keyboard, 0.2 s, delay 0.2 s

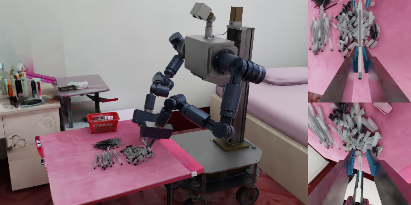R -64 830 1653, -18 84 -52, 87 38 31, 23. L -30 823 1559, -36 90 25, 90 27 33, 9. Camera 908, 0 34 94, 100 0 0

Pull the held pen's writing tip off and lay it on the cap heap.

R> a1 r1 s3 x6 L> x9
